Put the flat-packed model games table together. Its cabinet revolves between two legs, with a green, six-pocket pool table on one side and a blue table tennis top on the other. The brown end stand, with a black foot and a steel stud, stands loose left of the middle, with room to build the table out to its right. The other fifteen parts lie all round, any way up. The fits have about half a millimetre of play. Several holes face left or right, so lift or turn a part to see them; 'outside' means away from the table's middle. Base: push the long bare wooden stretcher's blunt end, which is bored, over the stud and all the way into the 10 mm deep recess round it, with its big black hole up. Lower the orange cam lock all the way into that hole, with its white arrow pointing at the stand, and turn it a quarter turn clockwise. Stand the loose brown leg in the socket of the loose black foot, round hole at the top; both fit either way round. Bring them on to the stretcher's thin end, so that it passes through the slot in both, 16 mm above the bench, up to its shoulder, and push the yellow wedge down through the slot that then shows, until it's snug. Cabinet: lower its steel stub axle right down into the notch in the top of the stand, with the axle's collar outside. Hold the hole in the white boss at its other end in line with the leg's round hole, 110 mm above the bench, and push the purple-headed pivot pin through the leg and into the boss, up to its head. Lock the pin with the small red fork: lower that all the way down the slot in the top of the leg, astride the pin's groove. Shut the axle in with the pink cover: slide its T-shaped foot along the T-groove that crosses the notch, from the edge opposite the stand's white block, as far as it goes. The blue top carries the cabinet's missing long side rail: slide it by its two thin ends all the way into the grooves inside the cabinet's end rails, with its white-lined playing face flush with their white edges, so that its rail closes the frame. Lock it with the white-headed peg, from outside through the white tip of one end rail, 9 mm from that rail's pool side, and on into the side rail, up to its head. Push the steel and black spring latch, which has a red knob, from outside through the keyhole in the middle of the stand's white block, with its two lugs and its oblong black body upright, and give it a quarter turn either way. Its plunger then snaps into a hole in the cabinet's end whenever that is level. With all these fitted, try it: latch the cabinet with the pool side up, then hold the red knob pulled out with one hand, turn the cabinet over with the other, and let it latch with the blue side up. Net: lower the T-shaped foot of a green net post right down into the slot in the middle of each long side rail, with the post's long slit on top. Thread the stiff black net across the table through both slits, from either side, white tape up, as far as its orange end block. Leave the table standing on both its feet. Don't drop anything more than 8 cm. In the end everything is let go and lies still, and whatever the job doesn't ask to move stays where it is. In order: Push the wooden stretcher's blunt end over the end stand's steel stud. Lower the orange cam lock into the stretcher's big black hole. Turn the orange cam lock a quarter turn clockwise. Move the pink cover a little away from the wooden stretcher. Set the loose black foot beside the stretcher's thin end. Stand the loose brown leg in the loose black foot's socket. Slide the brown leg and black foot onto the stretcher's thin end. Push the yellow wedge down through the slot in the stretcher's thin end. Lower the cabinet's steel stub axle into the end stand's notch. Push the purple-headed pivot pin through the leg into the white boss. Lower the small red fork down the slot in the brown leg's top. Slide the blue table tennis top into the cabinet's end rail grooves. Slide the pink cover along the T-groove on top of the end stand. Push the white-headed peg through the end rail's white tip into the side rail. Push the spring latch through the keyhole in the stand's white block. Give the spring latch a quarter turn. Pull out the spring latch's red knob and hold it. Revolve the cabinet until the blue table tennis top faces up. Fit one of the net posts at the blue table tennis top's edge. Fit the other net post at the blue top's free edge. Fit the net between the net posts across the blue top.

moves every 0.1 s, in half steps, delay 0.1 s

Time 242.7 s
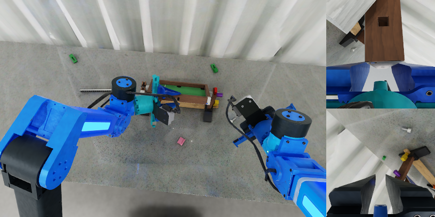C568 R563644307504563577425553461018 L512653322590531529508420560037

hold
R493496482500508506518 L482494495
R489492466498518510518 L464488490
R480500459497534516510 L435480487498492504500
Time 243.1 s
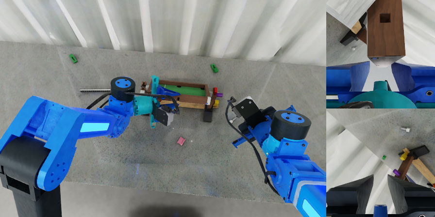C568 R561643305505563577422551464034 L509652321591531529508420560037

R476510457495546522500 L419478484494486508500
R470518457495562530500 L399474484485466519500
R466522457495574534500 L381474487475450529500
R464524462496580536500 L370476492472438535500
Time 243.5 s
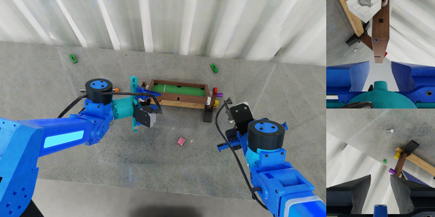C568 R555645298517567572409539485035 L494646318583539540504424565037

R467524467498582538500 L363482490468436535500
R465528472498584538500 L361484486466434536500
R465530472498584536500 L359480482464434536500
R467532473497584534500 L363480482465436534500
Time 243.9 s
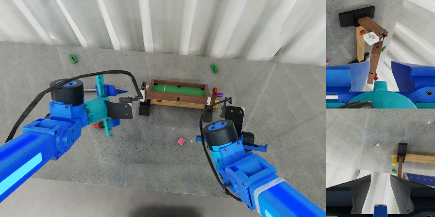C568 R546650293532575558406517529035 L469639316552562558491436577037

R467532473497582534500 L369478482467440533500
R465532478497582534500 L389482483473448529500
R463536480495580534500 L405482484477456525500
R461538480493580534500 L425486487483466519500
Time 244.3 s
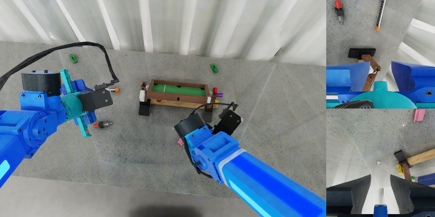C568 R537657290537586536434497575035 L446634313514581557472448581037

R459540482493580534500 L439486489487472515500
R457540486493578534500 L464492494492484508500
R459542488493578532500 L482494499496492504500
R460542492491578532500 L494496500
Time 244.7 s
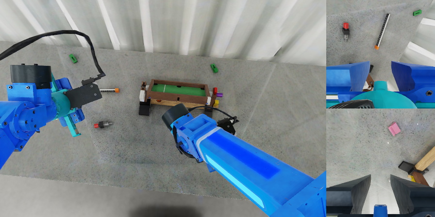C568 R529663289530594519473489596035 L439633312503584553466451580037

R460544494491578532500 L496496502
R460546502491576532500 L494496502
R460548506491572530500 L494496502
R467544513493562526500 L496498502
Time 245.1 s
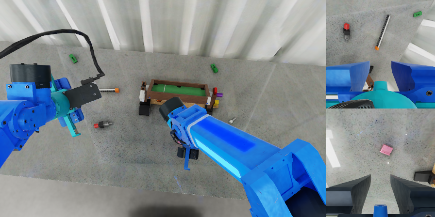C568 R520672289513599505521493597035 L438632312503585553465451580037

R473538515493552520500
R483534521495538514500
R491532524494528508500
R501520514496514504500
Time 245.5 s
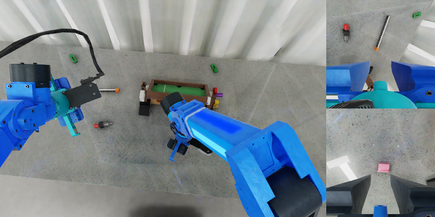C568 R514678294500600501549499587035 L438632312502585553465451580037

R506510500496506500500
R508506492
R508506490494500496500
R508506490494500496500
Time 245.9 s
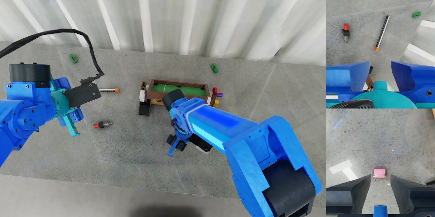C568 R514680296497600501554500584035 L438632312502585553465451580037

R508506490494500496500
R506504492
R504502496
hold
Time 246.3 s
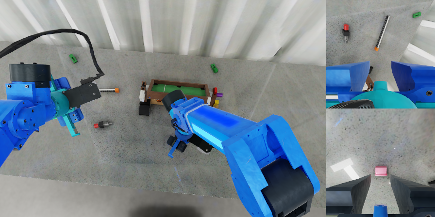C568 R514680295499600499554502584035 L438632312502585553465451580037

hold
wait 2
R500510500
R500518500
R500522502
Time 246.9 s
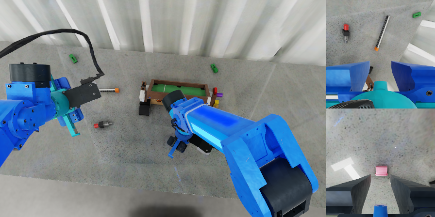C568 R514681295499600498554502584035 L438632312502585553465451580037

R500522502
R500520500
R500516500
R500514500
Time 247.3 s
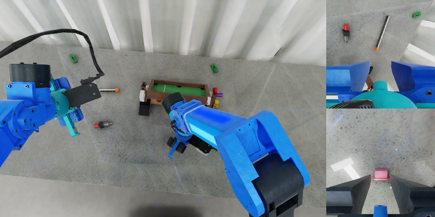C568 R514685295499600498554502584035 L438632312502585553465451580037

R500516500
R502516500
R502510500
R500504500
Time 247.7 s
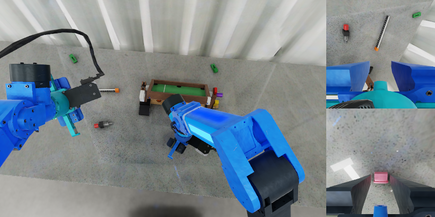C568 R514687295499600498554502584035 L438632312502585553465451580037

hold
hold
R502502500502500500477
R502502500502500500477
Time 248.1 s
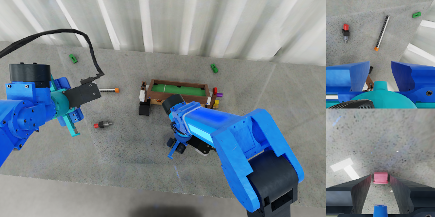C568 R514688295499600499554502584030 L438632312502585553465451580037

R502500500502500500488
R500500500502500500491
R500500500500500498490
R502500500500500498490
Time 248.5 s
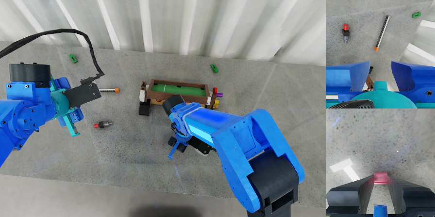C568 R514688295499600499554501584023 L438632312502585553465451580037

hold
hold
hold
hold
R500480498 L518500499494492496480
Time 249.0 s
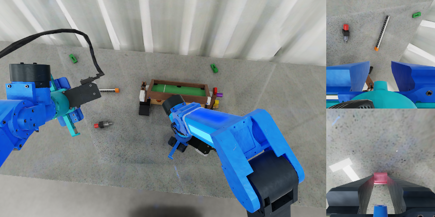C568 R515688295499600499553501584023 L438632312502585553465451580037

R500462498 L536500496488484491480
R497444484492496508490 L558504491477472483489
R497438468485490517490 L567506487471464479500
R493428440472480537490 L585508482463454474500
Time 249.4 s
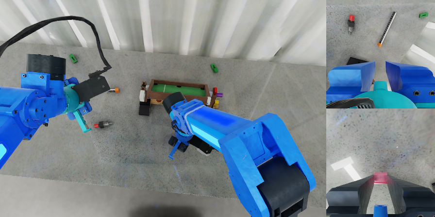C568 R514681293497600497552504585023 L446632313502589546454460579017

R495420422464474550490 L599508478457446470500
R489408434467474564490 L609510475453440468500
R486402455471476571490 L611508473450438466500
R488400495483482577490 L613508473450438466500
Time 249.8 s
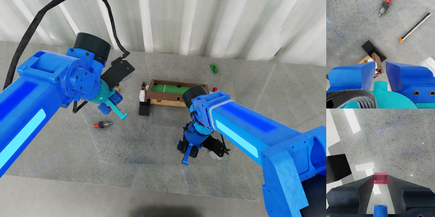C568 R514666283469592475535535587023 L465632312508596525427488567017

R493400528492490580490 L613506473450438466500
R499408558501496576490 L615504473450438466500
R503418570507500570490 L615502475448440466500
R505432568510504556490 L609502477451442468500
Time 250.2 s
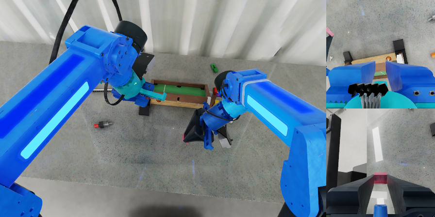C568 R515648292429564471509549587023 L489632309526596501408525529017

R507446558510506544490 L603502479453446472500
R506458548507506534490 L587502482461454478500
R506464542507506528490 L573502485465462480500
R501476522505504516490 L556502490473470485500
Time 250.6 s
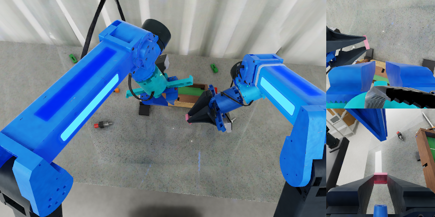C568 R516641302416548477501545589023 L506633306543590489410543494017

R498486508502504508490 L546502494479476487500
R498492504 L528502495488486495500
R498492502 L512502495492494498500
R498490504 L502504498
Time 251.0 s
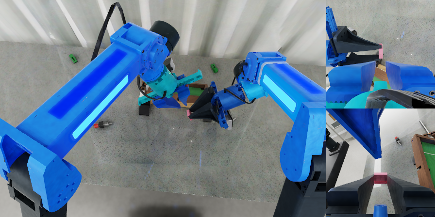C568 R517641303414547478501545589023 L512632306549586487414547482017

R496490504 L500506496
R498492502 L500506494
R500494502 L498506494
L498506496
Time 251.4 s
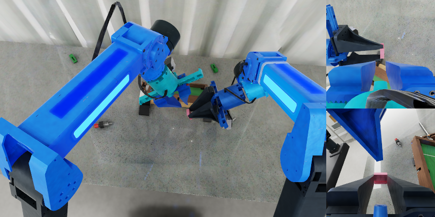C568 R517640303414546479501545589023 L513632306550586487414547481017

L500506496
L500504498
hold
hold
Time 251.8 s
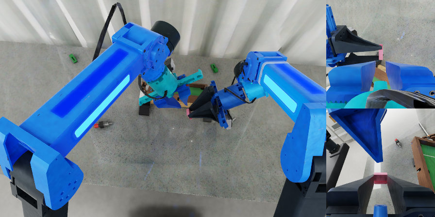C568 R517640303413545479501545589023 L512633306549586486413546480017

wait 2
L506508496
L510518494498498498500
L510514496
L510508502
L510508504
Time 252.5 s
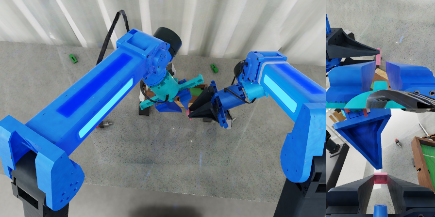C568 R517640303413545479501545589023 L513636304549586484414546479017

L510510502
L510510502
L508512502
L508512502
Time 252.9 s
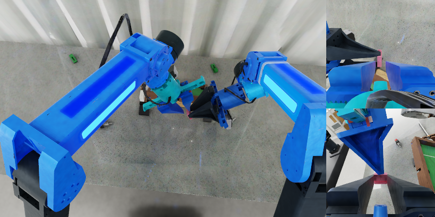C568 R517640303413545479501545589023 L515638304549585484414546479017

L508510502
L506506502
L502502504
L500500504
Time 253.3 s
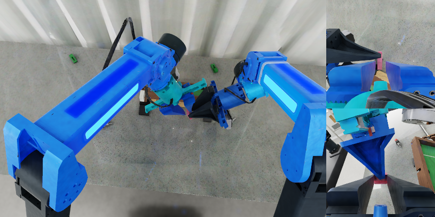C568 R517640303413545479501545589023 L516640304550585484414546479017

hold
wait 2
L500500502502500500483
L500500502502500500483
L498502502502500502494
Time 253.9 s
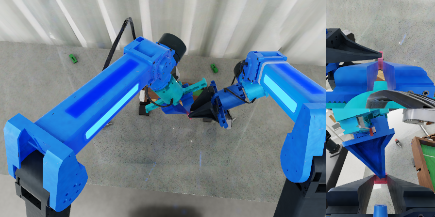C568 R517640303414545479501545589023 L516640304550585485414547479007

L498500502502500502494
L498500502500500500494
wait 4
R498500500500500502514
R500500500500500502508
hold
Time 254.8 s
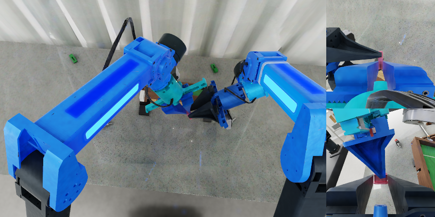C568 R516639303413545479501545589029 L516640304550585485414546479007

hold
hold
hold
hold
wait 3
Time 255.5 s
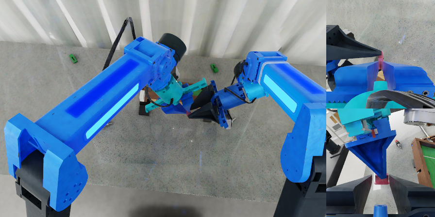C568 R516639303413545479501544590031 L516640304550585485414546479007

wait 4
R516490503
R532482509
R546484508510496494500
R548490502519490487500
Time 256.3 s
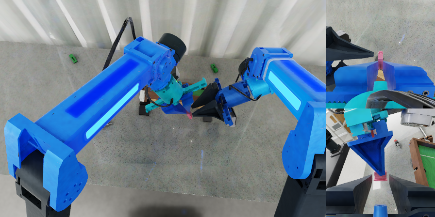C568 R520638305413546479501543590031 L516640304550585485414547479007

R550502500541484474500
R552506502557480465500
R556510506566480459500
R558516509566482457500
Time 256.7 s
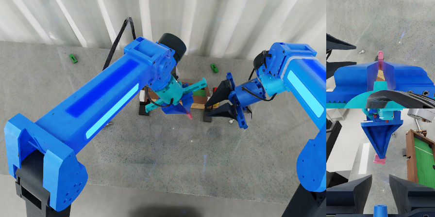C568 R530638304424564485497520598031 L516640304550585485414547479007

R561516513566486453500 L500482500
R561514515568490451500 L500464498
R563512519570494451500 L496442506504500502494
R563510523570496451500 L491430512506502506494
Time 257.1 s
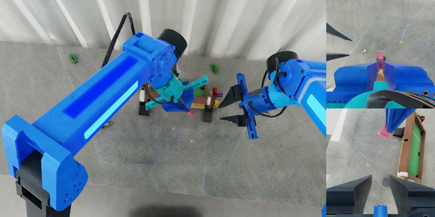C568 R541641303449585512488479597031 L517634305550585485414547480007

R565508527570500449500 L466448548519504515494
R567502527570504447500 L443478577529508525494
R565498527568508449500 L424512595534510535494
R563492529566510453500 L420526598536512536494
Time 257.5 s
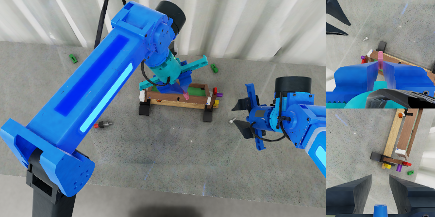C568 R551644304473587542479452585031 L511626315543590496410543489007

R553488528558512459500 L418538592534512537494
R543482526551512466500 L418542592532512537494
R533480525543510474500 L420548590530512537494
R529480521537508478500 L418554588528512539494
